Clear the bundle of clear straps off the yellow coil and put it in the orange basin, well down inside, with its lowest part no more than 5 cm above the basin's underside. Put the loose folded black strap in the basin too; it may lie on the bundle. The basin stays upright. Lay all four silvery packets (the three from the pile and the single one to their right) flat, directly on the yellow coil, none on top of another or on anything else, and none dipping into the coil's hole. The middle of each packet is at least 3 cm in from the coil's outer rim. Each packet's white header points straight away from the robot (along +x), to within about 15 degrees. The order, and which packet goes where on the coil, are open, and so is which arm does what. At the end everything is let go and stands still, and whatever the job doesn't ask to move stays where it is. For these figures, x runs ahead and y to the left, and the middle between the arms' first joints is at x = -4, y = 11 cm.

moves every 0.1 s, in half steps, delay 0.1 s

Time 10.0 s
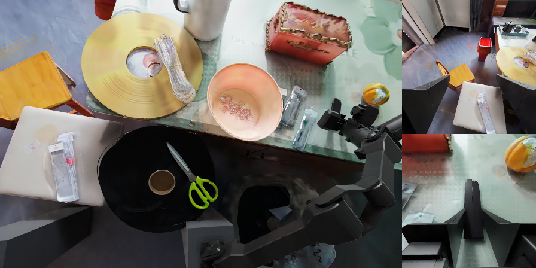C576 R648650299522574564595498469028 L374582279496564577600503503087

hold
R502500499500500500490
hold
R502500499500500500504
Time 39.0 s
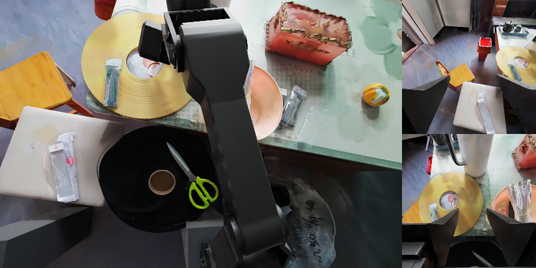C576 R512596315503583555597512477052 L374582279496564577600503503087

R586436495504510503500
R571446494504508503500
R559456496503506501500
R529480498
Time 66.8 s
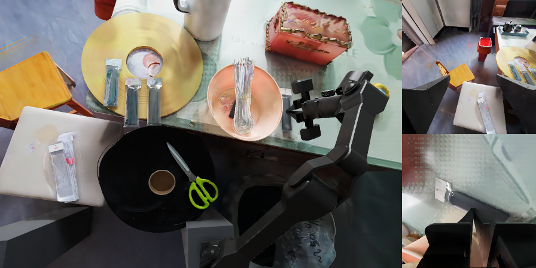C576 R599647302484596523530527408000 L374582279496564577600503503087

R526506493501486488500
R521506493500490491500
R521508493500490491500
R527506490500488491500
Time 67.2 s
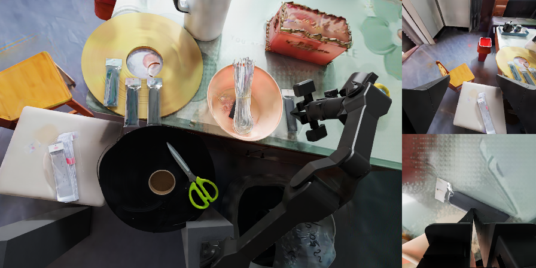C576 R602647301488597523537526411000 L374582279496564577600503503087

R520506491499490494500
R520506491501490493500
R525506491500486491500
R520508491499490494500
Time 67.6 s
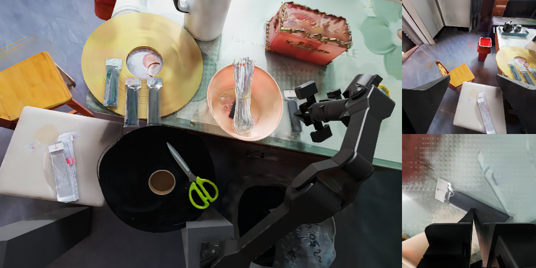C576 R607647300492597525548525416000 L374582279496564577600503503087

R515494494501490493514
R512482493500486491506
R510484488498476488510
R504488486495468487500
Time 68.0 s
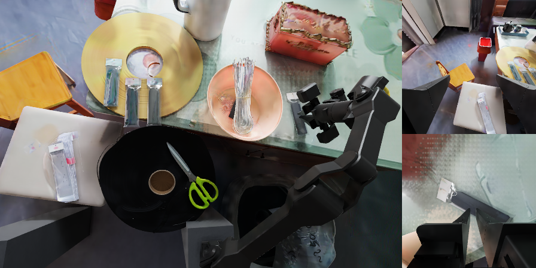C576 R610645298496597524557522421005 L374582279496564577600503503087

R500490487495466487515
R500492487498464488507
R501492488501464486513
R501492488503464485507
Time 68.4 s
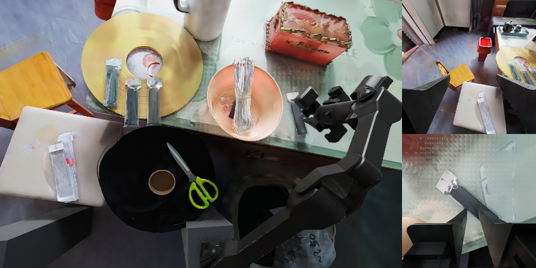C576 R610643295499597522579514440027 L374582279496564577600503503087

R501492488503466485513
R501492488503466485507
R503492489506466486513
R502492490507464487507
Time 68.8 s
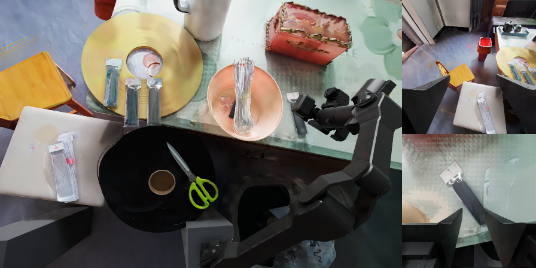C576 R610642293503597525591508459041 L374582279496564577600503503087

R501492488507464487513
R499492489507464487507
R499492489507464487513
R501492488508464489507
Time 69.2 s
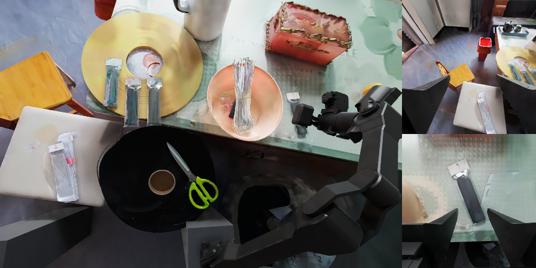C576 R611640290503595532599502486061 L374582279496564577600503503087

R500492491507470492509
R501494493508474494500
R500498496504486495500
hold
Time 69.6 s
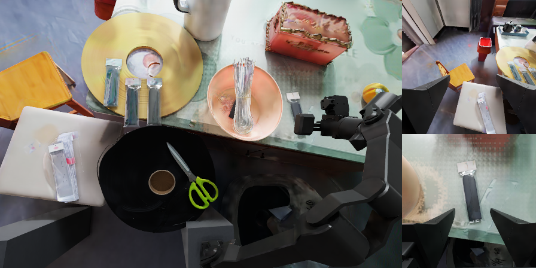C576 R611639289501593537600498501068 L374582279496564577600503503087

hold
hold
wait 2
R498508510500496500500
R499514519500490500500
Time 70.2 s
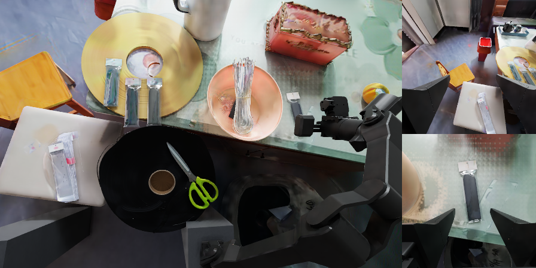C576 R611640290501593537600498502068 L374582279496564577600503503087

R500512518500492500500
R501512515500492500491
R501516520500490500491
R499512516500492500500
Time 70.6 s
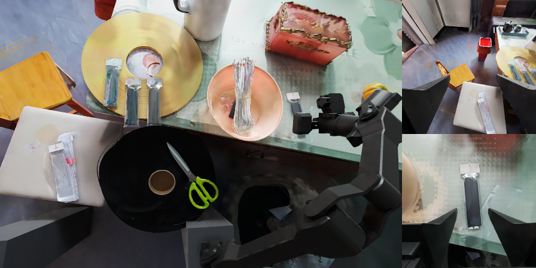C576 R611643293499593536600498509059 L374582279496564577600503503087

R499514514500494500500
R500518518500494500500
R502516512
R501516511500496500496
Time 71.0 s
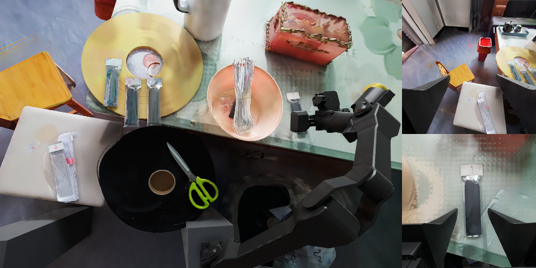C576 R611646296497593536599498512058 L374582279496564577600503503087

R500520513
R501516511
R500514504
R501512502
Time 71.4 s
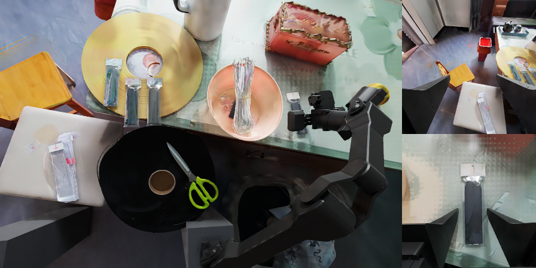C576 R611650298497593536599498513054 L374582279496564577600503503087

R502508499500498500468
R500502500500498500468
R501498502500500500483
R500498500500500500494
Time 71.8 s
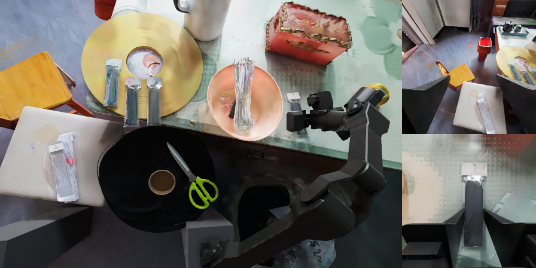C576 R611650298497593536599498514030 L374582279496564577600503503087

R500498500500500500494
R500498500500500500494
R496470500
R492438502
R469412510506502499490
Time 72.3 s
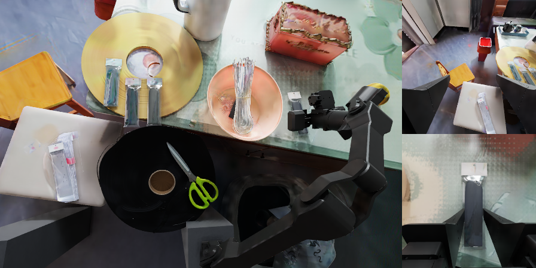C576 R610642298497593536599498513030 L374582279496564577600503503087

R449400516509502500490
R430408521511502499504
R420416524512502501500
R415422527513504500500
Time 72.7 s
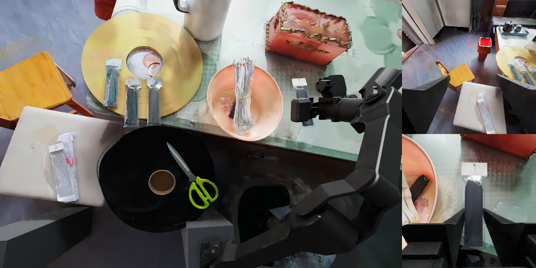C576 R598627302498591542599497512030 L374582279496564577600503503087

R414422525513504500490
R416422524513502500490
R417422526513502500504
R416422524512504501500
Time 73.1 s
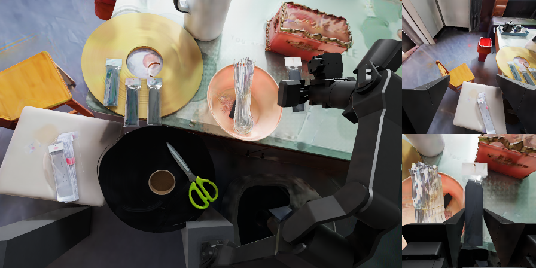C576 R581611307499586550599495510030 L374582279496564577600503503087

R415422523512504501500
R416420524513502500490
R416420524513502500490
R417420523512504498504
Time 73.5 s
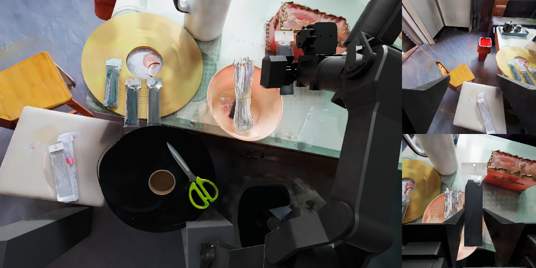C576 R562593314501581558600494507030 L374582279496564577600503503087

R417420523512504498500
R430430521511502499500
R441442518509502500490
R471470509
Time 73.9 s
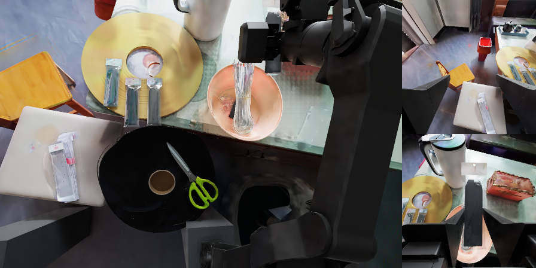C576 R548580318503577564600492505030 L374582279496564577600503503087

R492492502500500500504
hold
hold
R498498501501500502490
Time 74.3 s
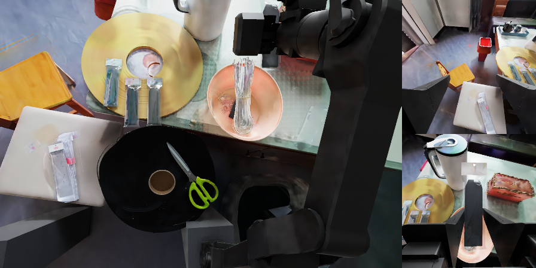C576 R548580318503577563600492504030 L374582279496564577600503503087

hold
R500498500500500500504
hold
hold
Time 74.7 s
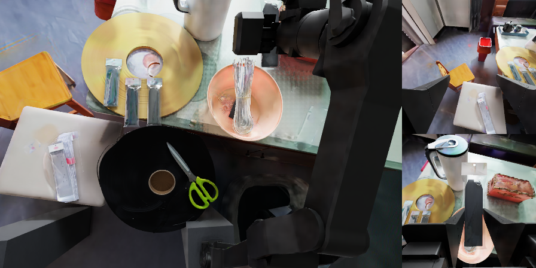C576 R548580318503577564600493504030 L374582279496564577600503503087

R500500500500500500490
hold
R482528517496500502504
R434590555486502507500
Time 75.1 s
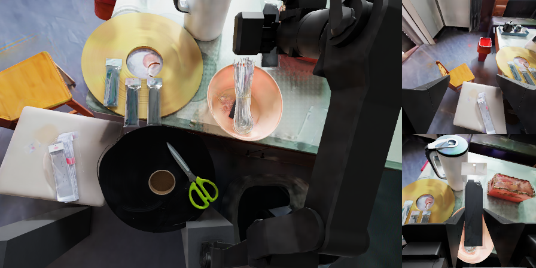C576 R545584320502578562600494505030 L374582279496564577600503503087

R369672590473502512500
R318734592465504512490
R379654549479502507490
R381654523479504502504
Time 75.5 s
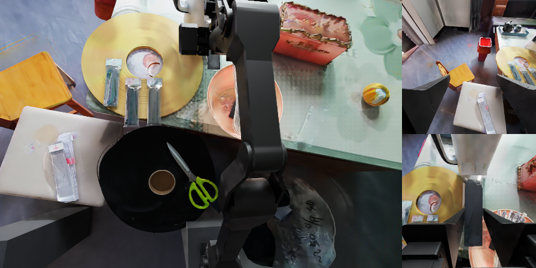C576 R517620332498589546600500504030 L374582279496564577600503503087

R371664512478506498500
R376652500480504497500
R442572492491500500490
R501502502
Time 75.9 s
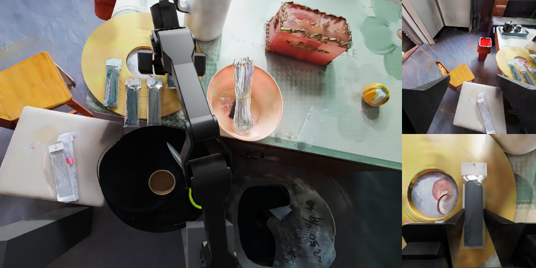C576 R499643333500593537600499501030 L374582279496564577600503503087

R507492505503502501504
hold
hold
R500498500500500500490
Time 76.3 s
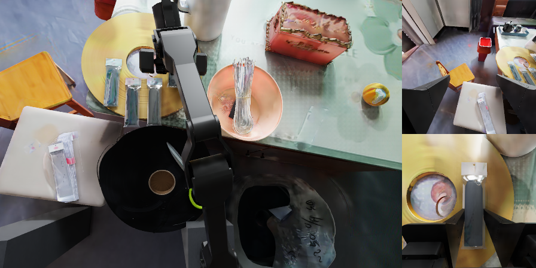C576 R499643333500593537600499501030 L374582279496564577600503503087

hold
R500500500500500500504
hold
hold
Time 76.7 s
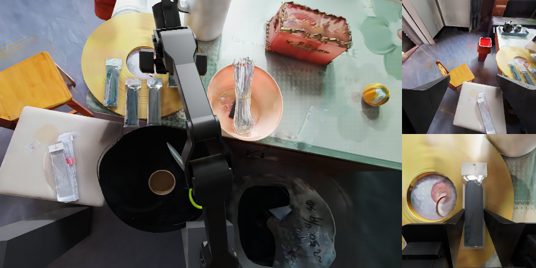C576 R499642333500593537600499501030 L374582279496564577600503503087

R500504500500500500490
R499506503
R499510503500500500504
R498510501
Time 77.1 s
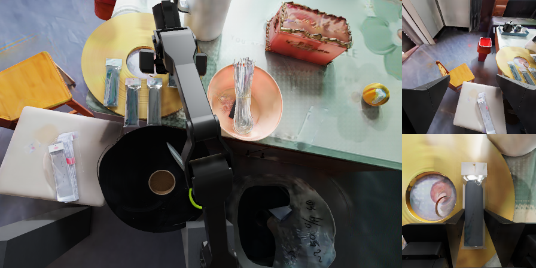C576 R499643333500593537600499501030 L374582279496564577600503503087

R500510500
R501510502500500500490
R501508502
R499508503500500500504
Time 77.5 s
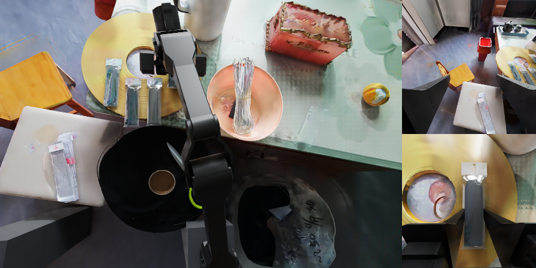C576 R499645334500593538600499501030 L374582279496564577600503503087

R500508500
R500508500
R500510500500500500490
R500508500
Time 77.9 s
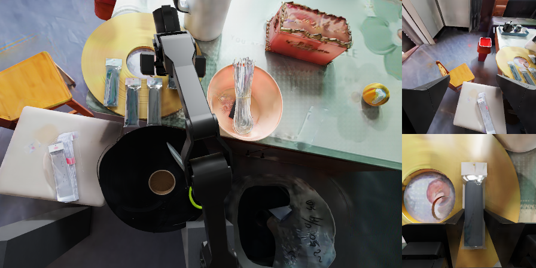C576 R499647334500593537600499501030 L374582279496564577600503503087

R500504500500500500504
hold
hold
R500500500500500500490
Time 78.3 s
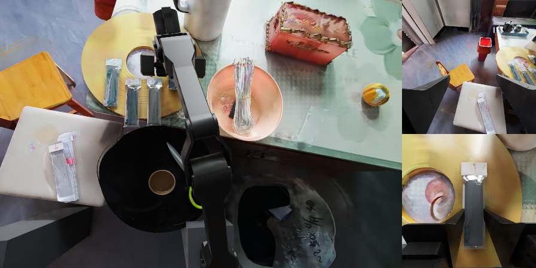C576 R499647334500593537600499501030 L374582279496564577600503503087

R500500500500500500519
R500498500500500500519
R495470491500500500516
R492442484
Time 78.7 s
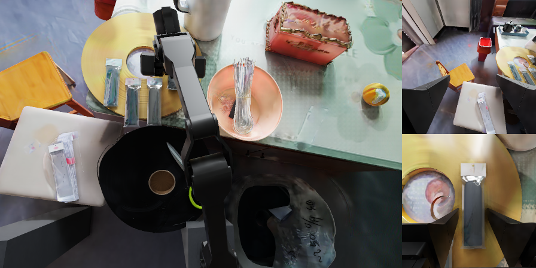C576 R499644333500593537600499501049 L374582279496564577600503503087

R474424459500500500511
R458422438500500500510
R451426424500500500513
R449428421500500500508
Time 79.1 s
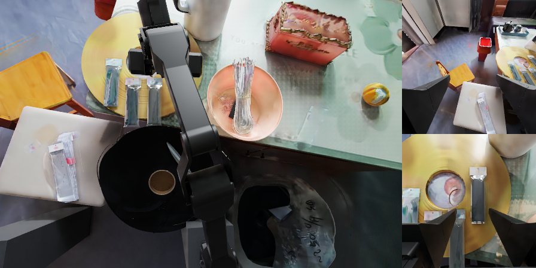C576 R491628321500593537600499502068 L374582279496564577600503503087

R450428422500500500515
R451428424500500500509
R458438434498500501511
R466448444
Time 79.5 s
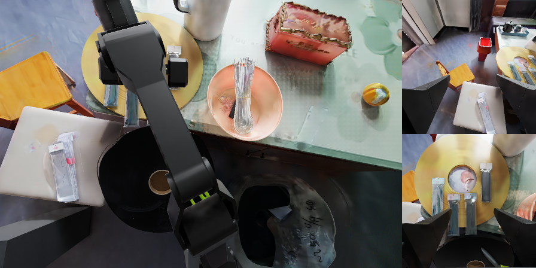C576 R481615307500593537600499502084 L374582279496564577600503503087

R482472471
R494488489
R502500499
hold
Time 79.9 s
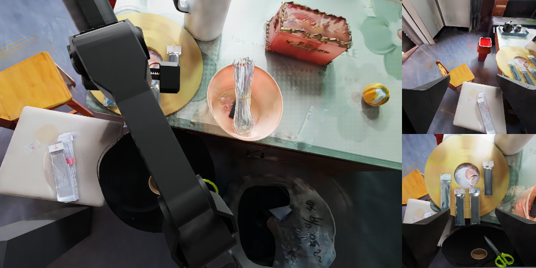C576 R480612305500593537600499501086 L374582279496564577600503503087

hold
hold
hold
hold
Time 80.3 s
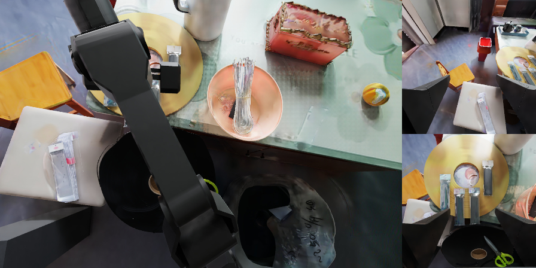C576 R480612305501593537600499501086 L374582279496564577600503503087

hold
hold
hold
hold
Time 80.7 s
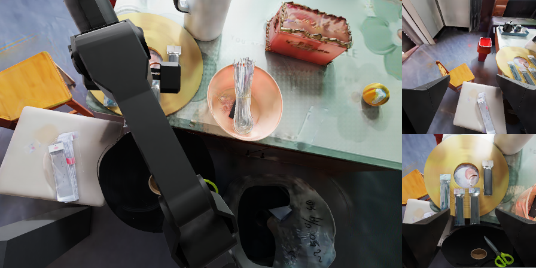C576 R480612305500593537600499501086 L374582279496564577600503503087

hold
hold
hold
hold
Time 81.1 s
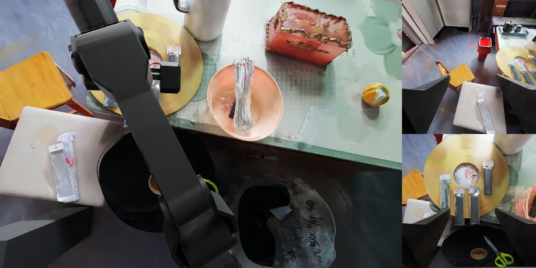C576 R480612305501593537600499501086 L374582279496564577600503503087

done
